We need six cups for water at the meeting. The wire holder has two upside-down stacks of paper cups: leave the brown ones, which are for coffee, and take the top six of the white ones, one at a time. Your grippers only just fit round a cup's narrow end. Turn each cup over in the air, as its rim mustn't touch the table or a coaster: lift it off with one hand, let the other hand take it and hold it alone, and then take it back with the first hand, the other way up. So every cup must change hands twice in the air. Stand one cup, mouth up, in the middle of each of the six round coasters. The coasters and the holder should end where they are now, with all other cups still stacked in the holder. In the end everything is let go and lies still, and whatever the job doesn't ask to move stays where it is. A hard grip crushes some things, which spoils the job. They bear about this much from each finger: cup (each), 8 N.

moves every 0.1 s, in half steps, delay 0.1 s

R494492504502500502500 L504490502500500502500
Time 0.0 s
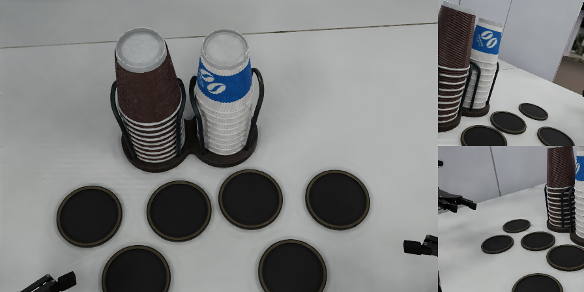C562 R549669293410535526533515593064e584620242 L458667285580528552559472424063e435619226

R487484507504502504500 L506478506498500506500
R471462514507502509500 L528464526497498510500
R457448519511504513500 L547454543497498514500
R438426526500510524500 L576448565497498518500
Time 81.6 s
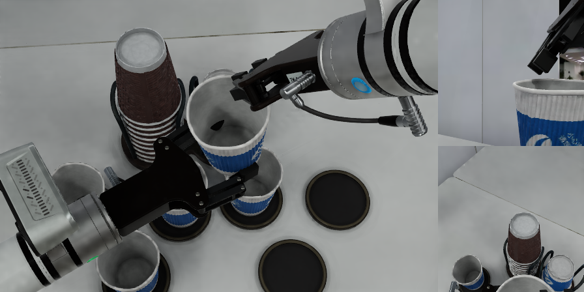C562 R503612322457579544577506563017e577581285 L501634317585500553553501415057e434619222

R502524500 Le478492498
R500514500 L496504502
R500508500
R500504500500498500489
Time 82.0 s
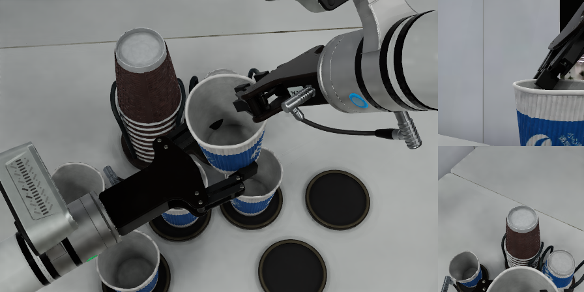C562 R503615322457579544577507563014e578584283 L501634317585500553553501415057e433618222

R500502500500498500489
R500502500500500500494
hold
hold
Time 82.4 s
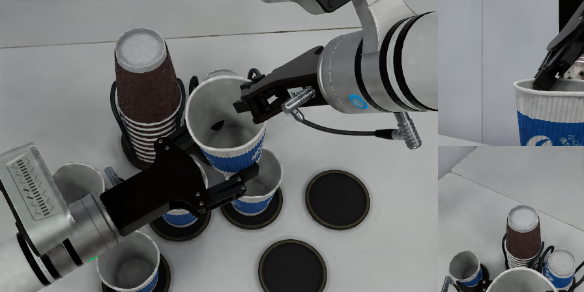C562 R503615322457579544577507563005e578584283 L501633317585500553553501415057e432618222

hold
R500500498500500500506 L500500500500498500507
L500500500500498500507
L500502500500500500505
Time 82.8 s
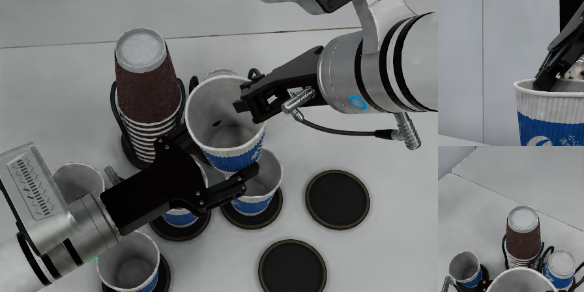C562 R503615322457579544577507563005e578584283 L501633317584500554554501416062e432618222

hold
hold
hold
L492500495
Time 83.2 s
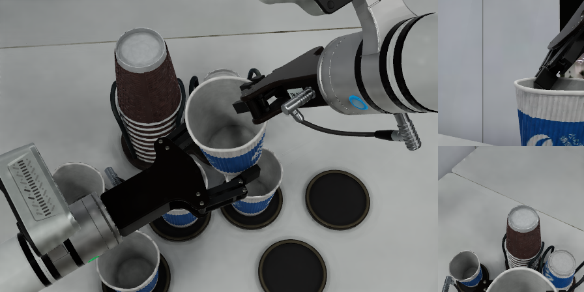C562 R503615322457579544577507563005e578584283 L501634317585500553553501415063e432618222

L483500491
L463504479
L448506470e466488474
R508508503 L440506466e464486469
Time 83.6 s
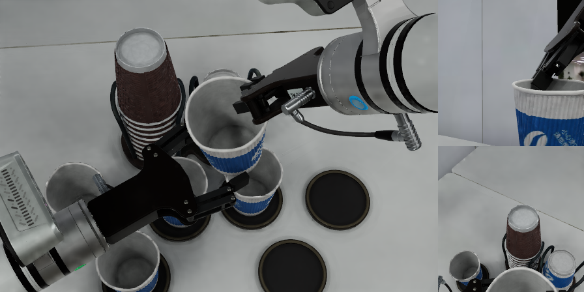C562 R503616322457579544577507564005e580586282 L494634312585499553553501415063e429617219

R516518505 L438504464
R535540513498500502500 L454502473498498500500
R551558518498502504500 L469500484
R575582523496504506500 L486498493
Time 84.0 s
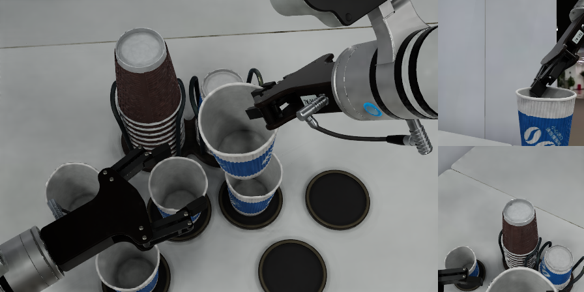C562 R509623324456579543576508564005e586591277 L487634308584499554554500416063e425615215

R586594526496502506500 L494500498
R598606529494504506500e562568412
R596606529494504506500e546560413
R591610524491504507500
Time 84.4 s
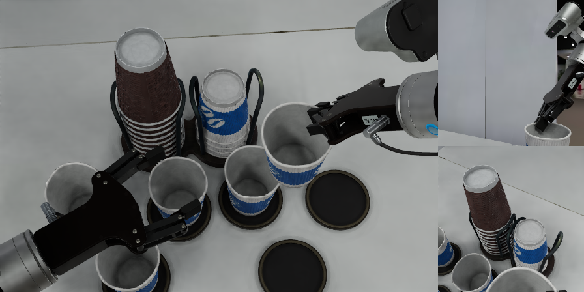C562 R527642330453578541576511564005e598602264 L486634308584500554554500416063e425615214

R587608524493504508500
R575602521496506506500
R559598516498504506500
R533578508
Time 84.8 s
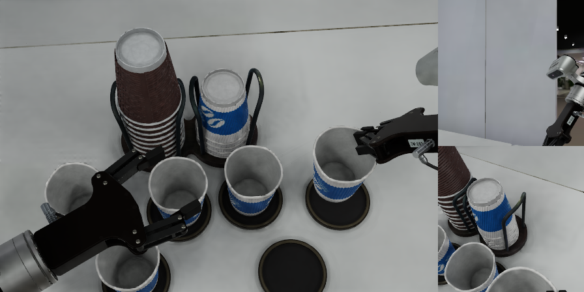C562 R542663334451578539575516564005e602608253 L486634308584499554554500416063e425615214

R518560503
R502538504e480516495
R500530502e480514497
R498520500
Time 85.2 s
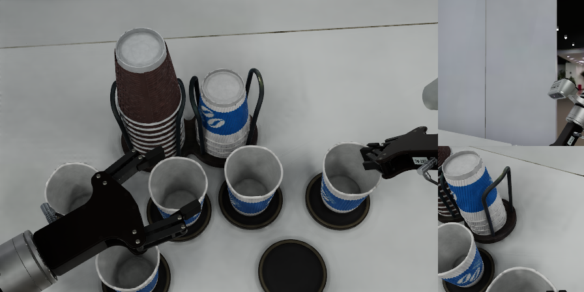C562 R544673334450577539576517563005e600611250 L486634308584499554554500416063e425615214

R500514500
R502506502
hold
hold
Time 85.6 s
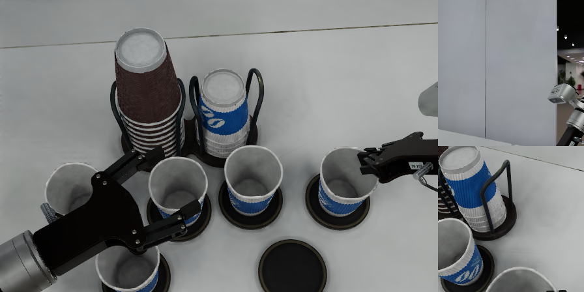C562 R544675334450577539576517563005e599612250 L486634308584500554554500416063e425615214

hold
R500500502500500500514
R500500500500500500511
R500500500500500500508
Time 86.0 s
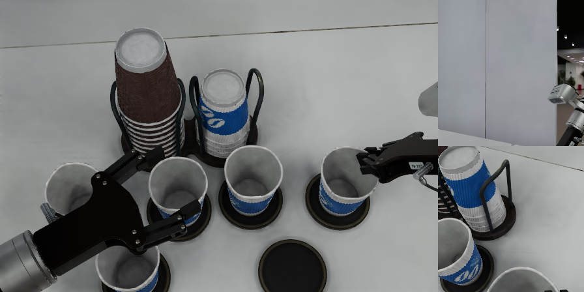C562 R544675334450577539576517563015e599612250 L486634308584500554554500416063e425615214

hold
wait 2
R500488500
R500478500
R494452506502500496500 L500500500481500489500
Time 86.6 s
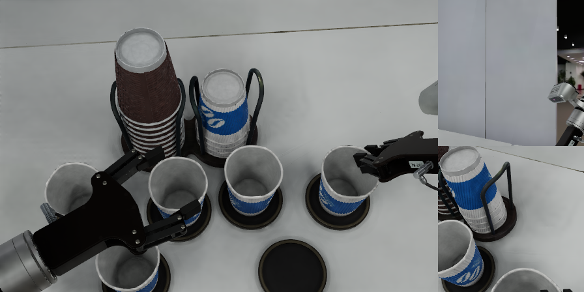C562 R544673334450577539576518562016e599611251 L486634308584500554554500416063e424615214

R487432509 L500500500462500477500
R446428524506498494540 L498500502442500464500
R415440536507498490540 L498500502429500455500
R381456544509496491536 L500500502417500448500
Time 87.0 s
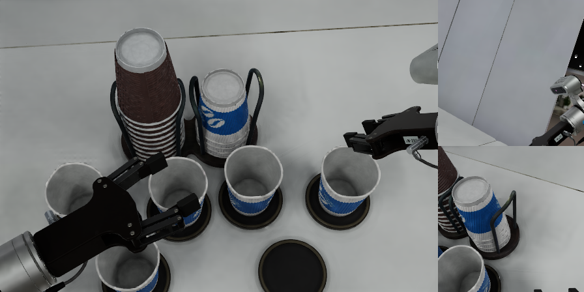C562 R532659340454578542578512562052e593608259 L486634307584500554544444430063e422613214

R372472547509496491517e399492565 L500500502412500444500
R369480545509496491507e392486559 L500498502410500444500
R367480543509496493500 L500500504408500443500e492494503
R387480538509496493500 L500498504410500444500e494496504
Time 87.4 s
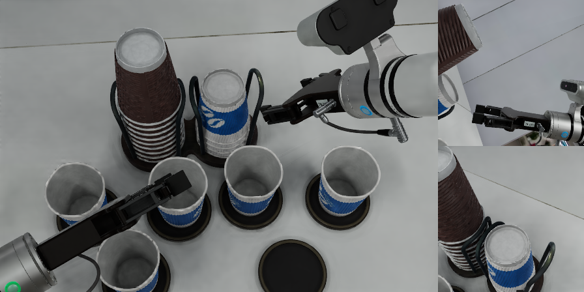C562 R511656348459579545578505563063e578605269 L486634307584500554514403479063e419612214

R406482531506498494500 L502498502412500442500
R436488520 L502498500410500442500
R457490511504498498500 L500500502408500443500
R481496507 L500498502410500444500
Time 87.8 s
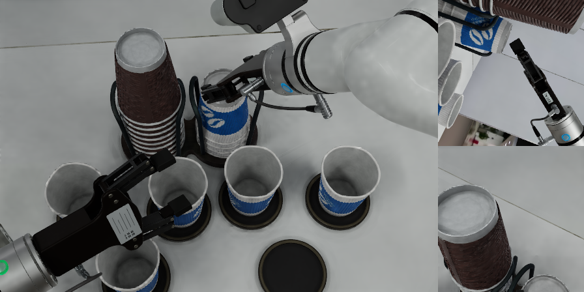C562 R498654353461579548577500563063e567599275 L486634307584500554471416546063e416609215

R492498501e503486510 L500498504410500442500
Re511488511 L500498502416500446500
R504496504 L500498504423500452500
R500496504 L500498502441502462500e493494508
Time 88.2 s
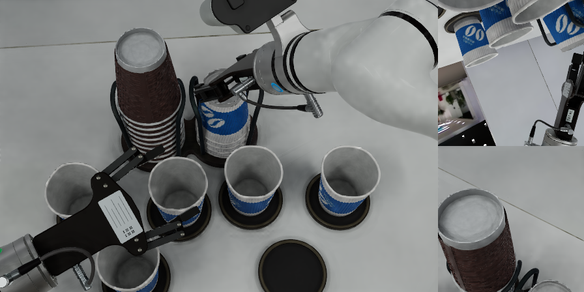C562 R497654353461579548577500564063e566598276 L486634307584500554447477582063e412606217

L500498502454502471500e498498506
L504498502477500484500
L504498500
hold
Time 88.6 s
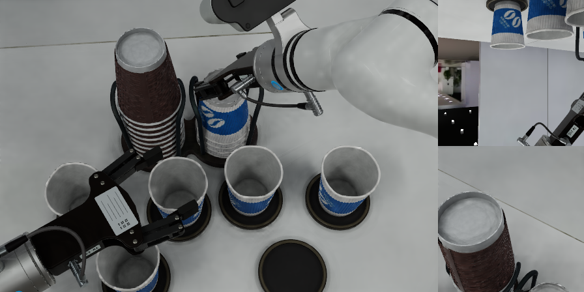C562 R496654353461579548577500564063e566598276 L486634307584500554446500584063e411606217

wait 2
R500506500
R500514500
R500522498
R500528498
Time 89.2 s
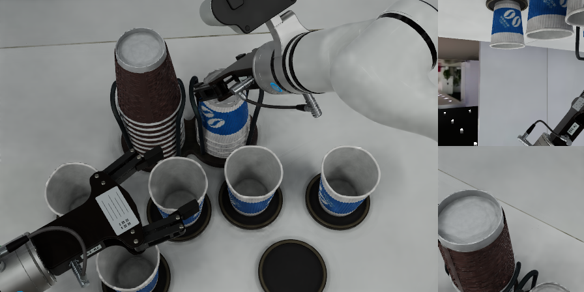C562 R496656354461578548577500563063e566598276 L486634307584500554446500584063e411606217

R500524498
R500520498e506496502
R498512498e508492507
R502504502
